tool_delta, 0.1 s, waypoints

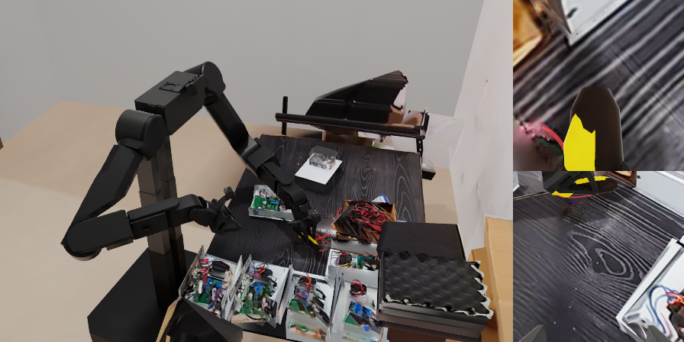R -69 1005 1175, 72 62 30, 38 0 -92, 49. L 196 1197 1300, 34 81 -47, -82 1 -57, 23. Base. Camera 1244, 0 56 83, 100 0 0

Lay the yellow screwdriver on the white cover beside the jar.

R500500500500499500501 L517508470499503499477
